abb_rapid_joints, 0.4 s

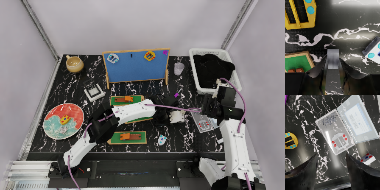R joints -12 58 51 -45 2 2, 242 -363 166, 60 -16 -78, -25 -97 1, 50. L joints -61 136 112 -50 7 27, 233 -133 25, 3 -30 -95, -100 -1 -2, 19. Camera -124 -21 889, 54 -2 -84, 0 -100 2
T_ROB_R: MoveAbsJ [-12.2,57.5,50.5,-45.4,2.0,1.6], vmax, fine, tool0;
T_ROB_R: g_MoveTo 50.0;
T_ROB_L: MoveAbsJ [-61.2,135.7,112.4,-50.4,7.4,26.8], vmax, fine, tool0;
T_ROB_L: g_MoveTo 19.3;

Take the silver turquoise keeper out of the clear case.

T_ROB_R: MoveAbsJ [-12.1,57.6,50.8,-44.9,1.7,1.7], vmax, fine, tool0;
T_ROB_R: g_MoveTo 50.3;
T_ROB_L: MoveAbsJ [-61.3,136.8,112.7,-52.2,7.3,26.4], vmax, fine, tool0;
T_ROB_L: g_MoveTo 8.0;
